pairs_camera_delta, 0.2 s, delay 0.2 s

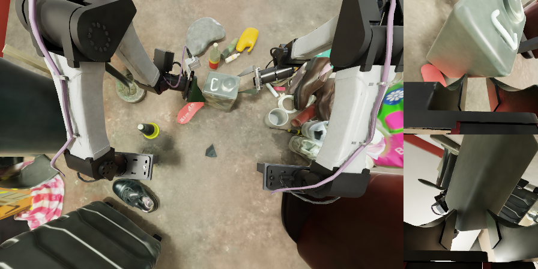R 154 -212 582, -88 12 46, 27 92 29, 56. L 1 -166 599, 93 7 37, 22 69 -69, 36. Camera 741, -4 -11 -99

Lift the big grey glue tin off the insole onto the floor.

R: position x=+3 y=-2 z=-37 rotation rx=+0.7 ry=-4.3 rz=+3.9 grip=-5 | L: position x=+42 y=-13 z=-33 rotation rx=+2.6 ry=+3.0 rz=+5.7 grip=-2
